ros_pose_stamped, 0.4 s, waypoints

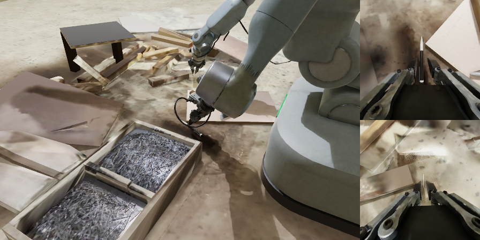R 574 -430 34, 33 -41 -85, -78 -62 0, 14. L 373 8 39, 48 -21 -85, -39 -92 1, 27. Camera -32 881 748, 38 -71 -59, -89 -46 -1
right_pose: {position: {x: 0.5738, y: -0.4301, z: 0.0344}, orientation: {x: 0.866, y: -0.418, z: 0.248, w: 0.119}}
right_gripper: {position: 0.0141}
left_pose: {position: {x: 0.3728, y: 0.0082, z: 0.0394}, orientation: {x: 0.942, y: -0.193, z: 0.269, w: 0.058}}
left_gripper: {position: 0.0265}

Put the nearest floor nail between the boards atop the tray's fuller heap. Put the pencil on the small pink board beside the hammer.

right_pose: {position: {x: 0.5762, y: -0.4324, z: 0.0272}, orientation: {x: 0.866, y: -0.417, z: 0.248, w: 0.119}}
right_gripper: {position: 0.0136}
left_pose: {position: {x: 0.3750, y: 0.0089, z: 0.0310}, orientation: {x: 0.941, y: -0.196, z: 0.269, w: 0.059}}
left_gripper: {position: 0.0257}
